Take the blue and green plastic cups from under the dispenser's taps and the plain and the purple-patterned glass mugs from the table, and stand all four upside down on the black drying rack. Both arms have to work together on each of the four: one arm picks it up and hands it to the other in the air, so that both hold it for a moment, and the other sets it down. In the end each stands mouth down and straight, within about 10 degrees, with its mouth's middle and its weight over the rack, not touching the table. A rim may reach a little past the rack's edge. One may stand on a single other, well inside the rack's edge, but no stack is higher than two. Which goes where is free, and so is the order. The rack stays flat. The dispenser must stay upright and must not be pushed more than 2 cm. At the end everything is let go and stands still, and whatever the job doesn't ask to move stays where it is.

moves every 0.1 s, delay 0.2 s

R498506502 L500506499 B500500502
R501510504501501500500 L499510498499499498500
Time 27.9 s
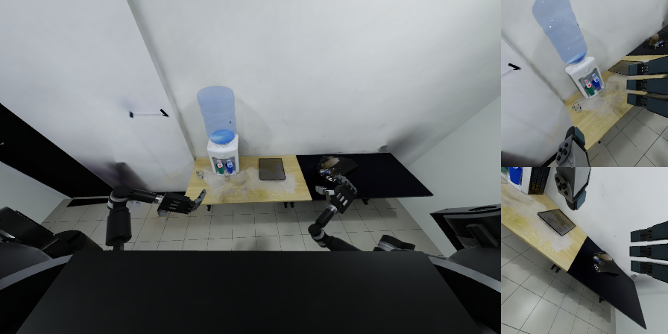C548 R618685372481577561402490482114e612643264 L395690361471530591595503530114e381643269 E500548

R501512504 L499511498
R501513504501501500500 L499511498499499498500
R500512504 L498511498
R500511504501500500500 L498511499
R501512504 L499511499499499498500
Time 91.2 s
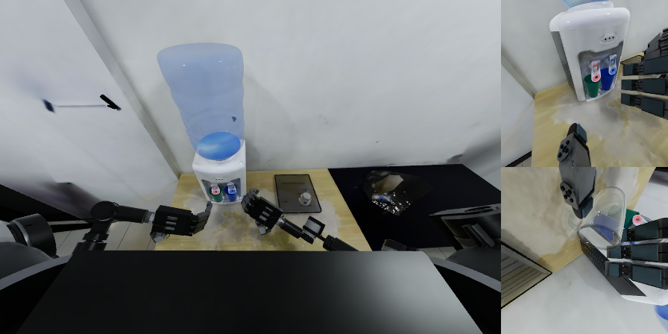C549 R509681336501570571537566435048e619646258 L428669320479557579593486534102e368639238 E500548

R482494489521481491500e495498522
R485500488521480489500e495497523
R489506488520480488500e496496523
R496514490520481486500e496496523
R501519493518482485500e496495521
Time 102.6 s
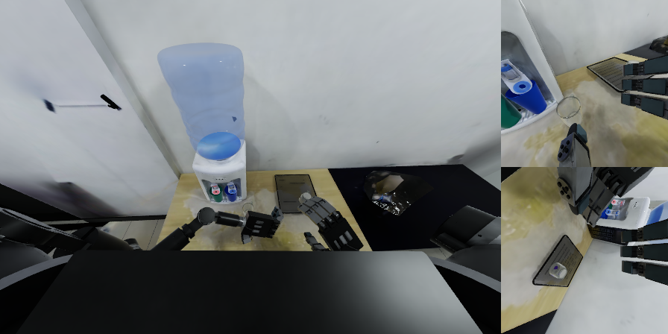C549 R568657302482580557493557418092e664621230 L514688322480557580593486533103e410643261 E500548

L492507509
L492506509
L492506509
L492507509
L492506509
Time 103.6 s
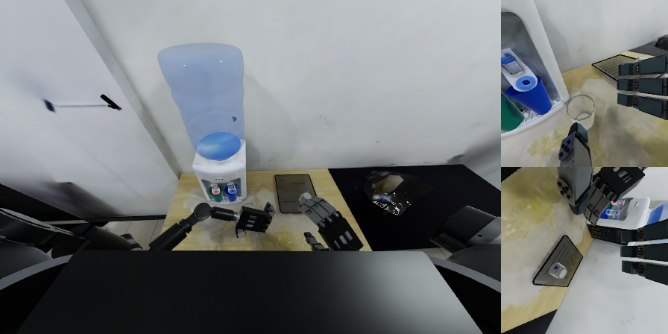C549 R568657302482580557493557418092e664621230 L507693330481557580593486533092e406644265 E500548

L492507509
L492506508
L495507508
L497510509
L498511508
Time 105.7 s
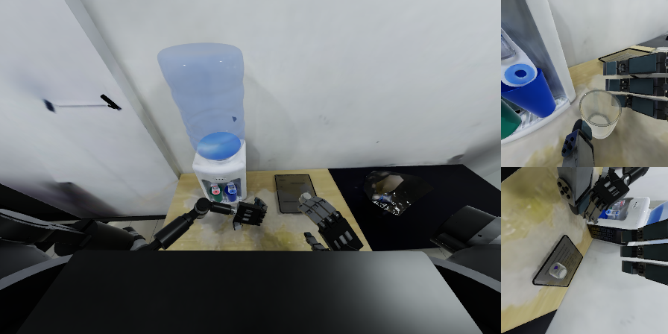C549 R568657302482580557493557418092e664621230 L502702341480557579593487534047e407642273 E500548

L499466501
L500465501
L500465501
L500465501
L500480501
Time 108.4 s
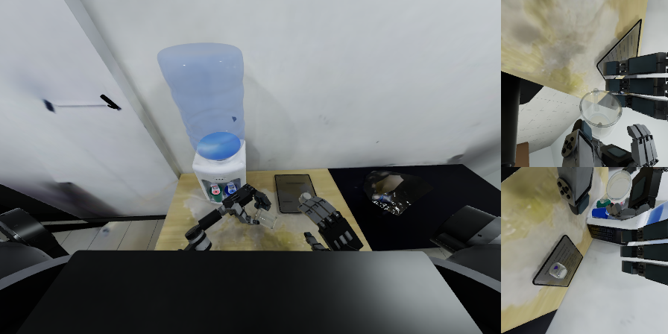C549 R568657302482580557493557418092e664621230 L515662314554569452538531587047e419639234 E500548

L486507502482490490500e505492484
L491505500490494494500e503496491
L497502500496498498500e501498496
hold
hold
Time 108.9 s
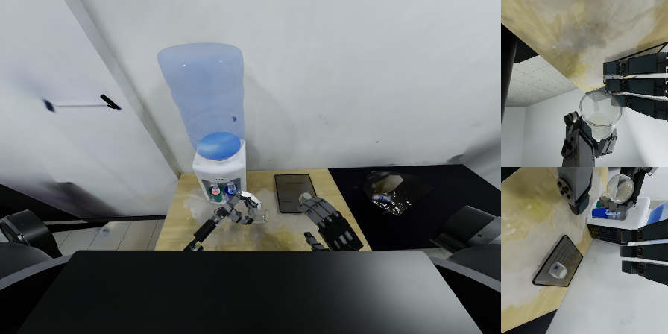C549 R568657302482580557493557418092e664621230 L508666315574539445530554579047e422635224 E500548

hold
hold
R493501500499500500500e496503498
R474500498497500501500e485510492
R452497496495500502500e470518485
R437492497493500502500e458522479
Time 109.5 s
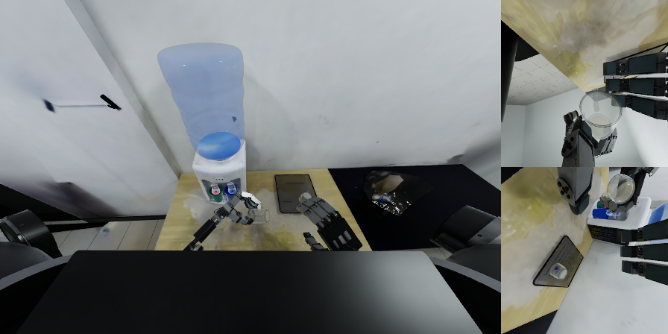C549 R568658302483581556493556418092e664621229 L508666315574538445530554578047e422634224 E500548

R431486499493501502500e449522476
R435482501493502502500e447518477
R444479504493502501500e450513480
R458481505495502501500e458508484
R476489504497501500500e474504491
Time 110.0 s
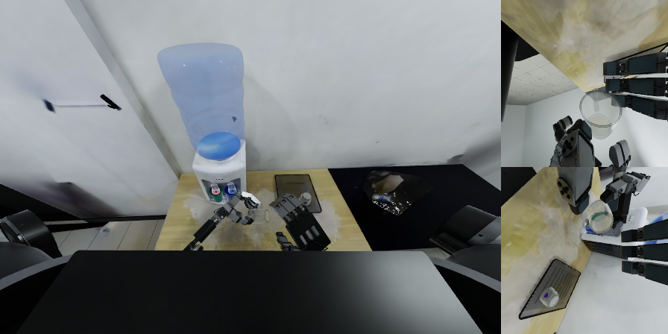C549 R534651302481587546490545411092e641632219 L508666315574538445530554578047e422634224 E500548

R491495502e490501496
hold
hold
hold
hold
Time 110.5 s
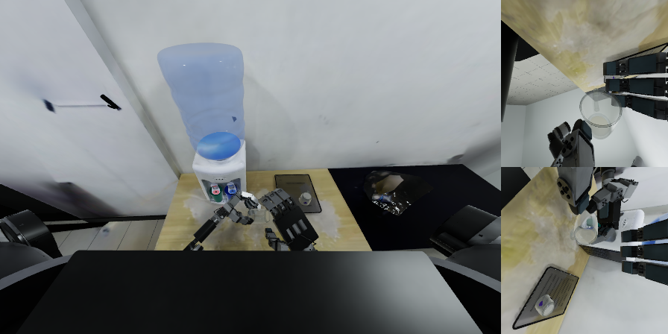C549 R525646304481588543489542410092e630634215 L508666315574538445530554578047e422634224 E500548

R498510504e496504505
R494532513e488512515
R491547520e483516523
R494538518e486513520
R498515509e494506510
R500503501
hold
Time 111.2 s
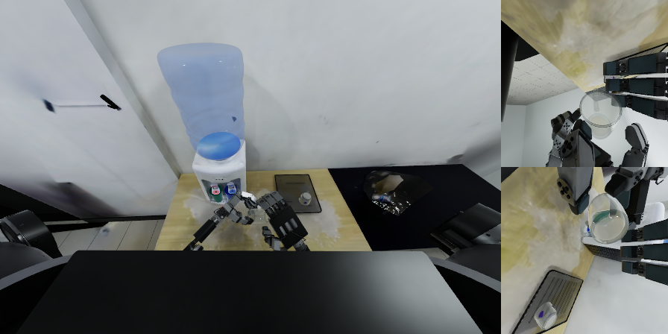C549 R523662311482588544489542410092e625638222 L508666315574538445530554578047e422634224 E500548

hold
hold
hold
R500500501499500500460
R499499502499500500460
R500499502500500500496
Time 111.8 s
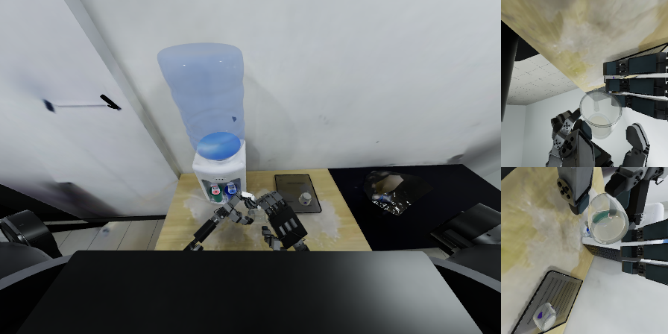C549 R523662311482588544488542410072e625639223 L508666315574538445530554578047e422634224 E500548

R500499502500500500492
R500499503
R500500502
hold
hold
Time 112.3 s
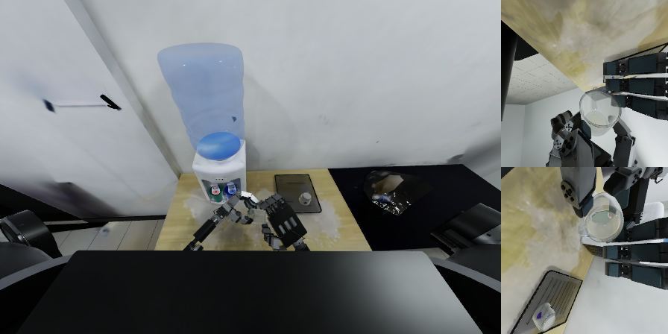C549 R522662312482588543489542410045e625639223 L508665316575537445530555578047e422634224 E500548

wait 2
L499498497500500500540
L498497494500500500540
L498498497500500500528
L499500499500500500517
L500501500500500500505
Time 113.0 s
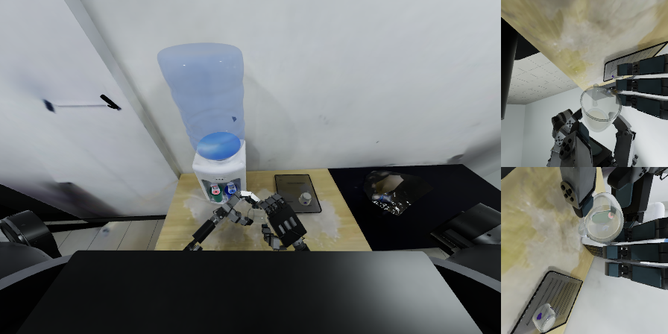C549 R522662312482588543489541410045e625639223 L508664314575537445531554578092e422634223 E500548

hold
hold
hold
R500500501499500499500e500500498
R501501501497501496500e499498493
R503502502496503493500e496495487
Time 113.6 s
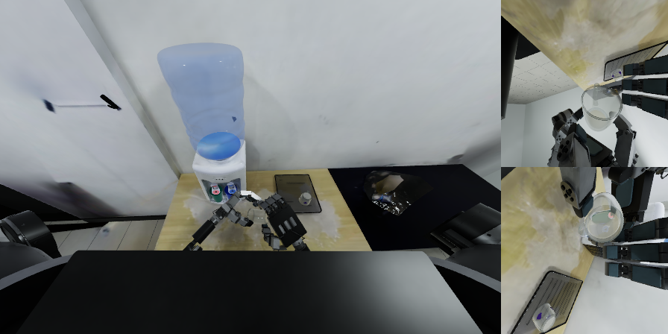C549 R522662312482588543489542410045e624639223 L508664314575537445531554578103e422634223 E500548

R507504503494504490500e493492481
R513506504493505487500e492489477
R521509504492506485500e491487475
R529512503490506484500e491485474
R535513503490507483500e491485475
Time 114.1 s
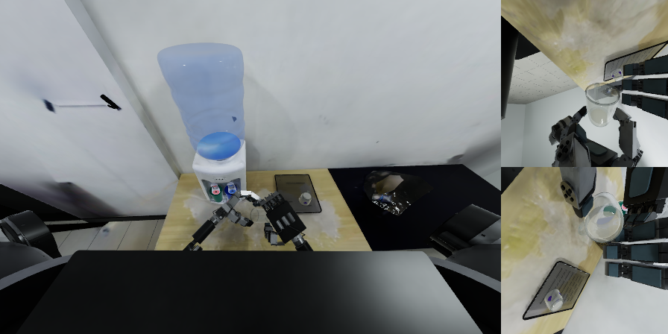C549 R527663314501594535489535407045e622635215 L508664314575537445531554578103e422634223 E500548

R538514500491507483500e491485478
R536512498492506485500e493487481
R531510497493504488500e495490486
R519507497495502493500e497494492
R509503499498501497500e498498497
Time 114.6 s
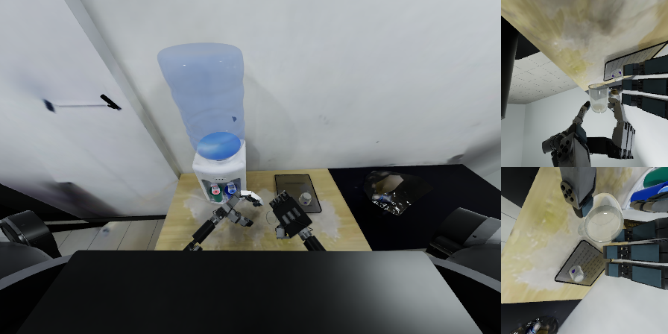C549 R545669315531593518487523404045e617628204 L508664314575537445531554578103e422634223 E500548

R503501500
hold
hold
hold
hold
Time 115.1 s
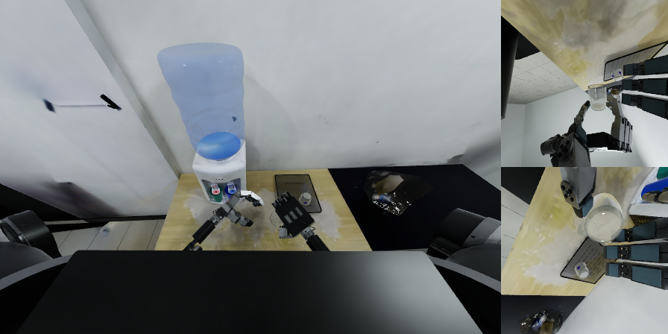C549 R548670315535592515486521403045e616627203 L508664314575537445531554578103e422634223 E500548

R505505508500502497500e494503503
R519517529500506490500e481512513
R534528551498510483500e467521528
R544534565496512479500e455525542
R546535568492513478500e448523553
R537532560488512482500e445516559
R523524550486508485500e447508559
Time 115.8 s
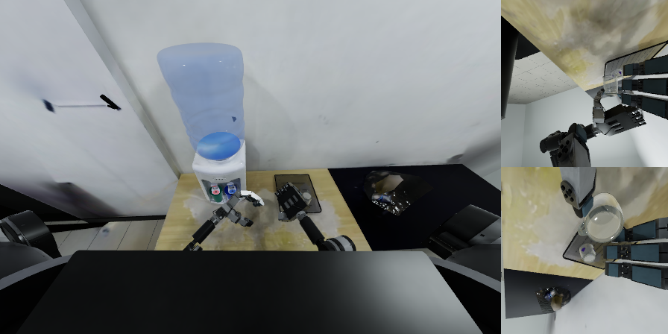C549 R565683337562579504478522405045e602634216 L508664314575537445531554578103e422634223 E500548

R508519537486504490500e454500553
R497511527488501495500e465496542
R494506514492499498500e480496525
R496502505e492498509
R498500501
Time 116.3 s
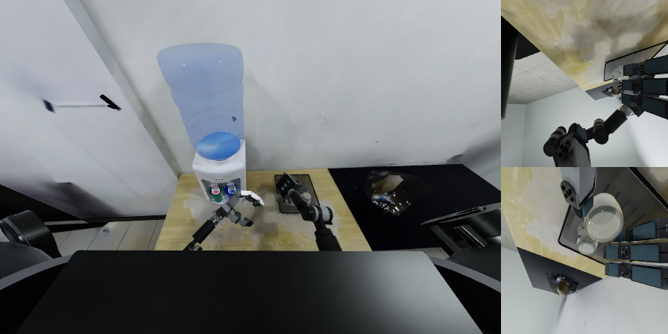C549 R573694358577562482472506404045e579637242 L508664314575537445531554578103e422634223 E500548

hold
hold
hold
hold
R500507500
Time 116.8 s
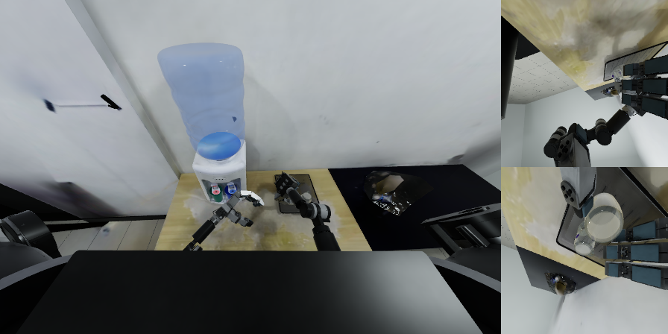C549 R572694359577561481473504404045e577636244 L508664314575537445531554578103e422634223 E500548

R501513500
R501514500501501500500
R501514499
R500509500
R500506500
R500507500
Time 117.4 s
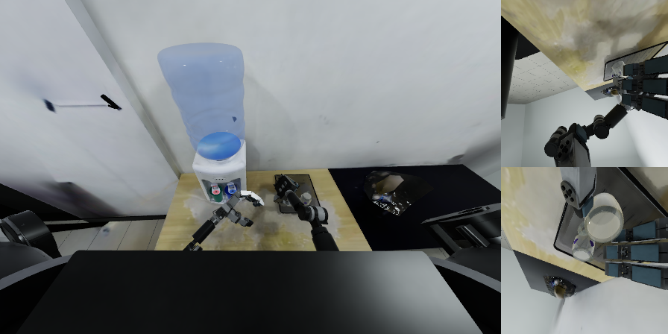C549 R571699359576562481472505404045e578637244 L508664314575537445531554578103e422634223 E500548

R500505500
R501503500e507504502
R500502498500500500540e506503500
R501501496500500499540
R499501497500500500513
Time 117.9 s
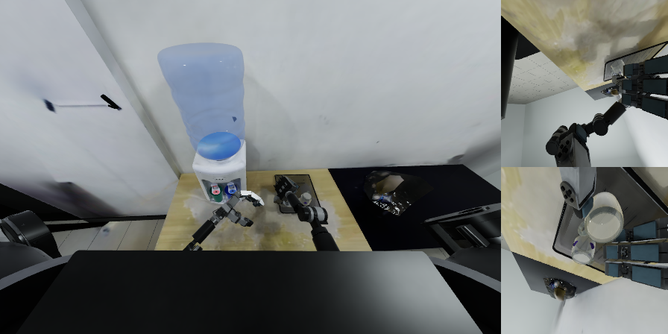C549 R572702359576562480471505404045e579638245 L508664314575537445531554578103e422634223 E500548

hold
R500486500
R500470500
R499467500
R499469500
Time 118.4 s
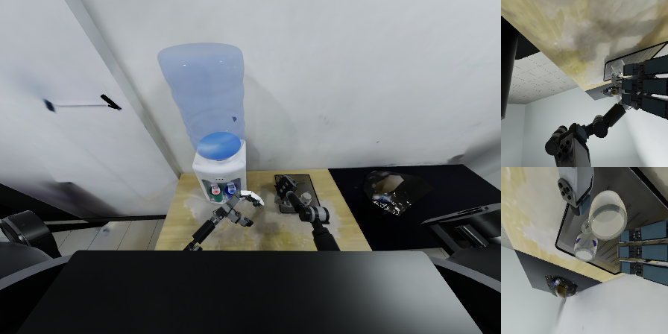C549 R573698358577561481472505404086e579638243 L508664314575537445531554578103e422634223 E500548

R499469499e502502503
R500469499e505504505
R501483500
R500497500
hold
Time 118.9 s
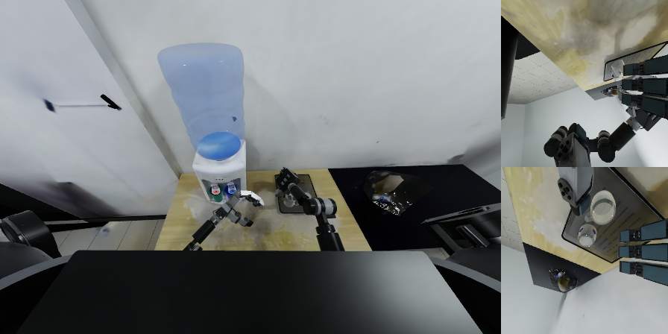C549 R571681358576562481472505404086e578637243 L508664314575537445531554578103e422634223 E500548

hold
hold
L500501500501500501500e501500499
L500504499503500503500e500500500
L499509499505501505500e498502501
L499514499507502508500e498503503
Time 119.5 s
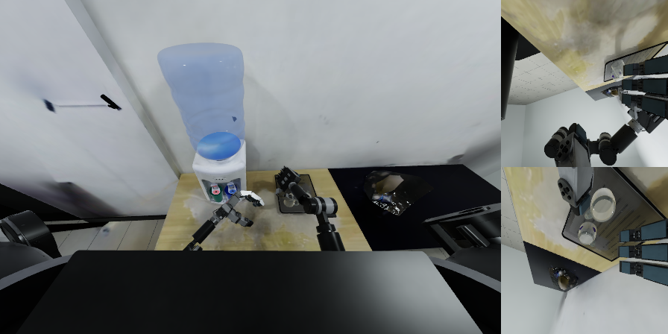C549 R572680358576562481472506404086e578637244 L508664314575538445530554578103e422634223 E500548

L498517498509503511500e497503504
L497520499511504513500e496504504
L495524500513505515500e496504506
L493526501515505516500e495505506
L491528502517505517500e494505507
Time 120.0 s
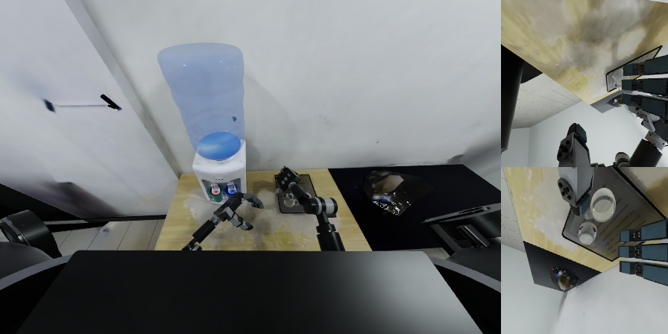C549 R572680358576562481472506404086e578637244 L507673313562560450525545586103e420635225 E500548

L489529504519506519500e494505507
L487530507520507520500e494506509
L484530509521507520500e493506510
L481529511523508521500e493506509
L480527514524509521500e493506510
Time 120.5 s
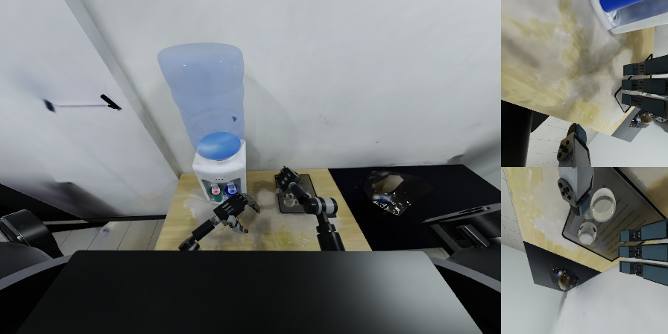C549 R572680358576562481472506404086e578637244 L501689316531591473524520595103e417638229 E500548

L479525516525509521500e492506511
L478522518525509521500e491506511
L478519520526510521500e492506512
L478516522527511520500e492505512
L479512522526511519500e492505513
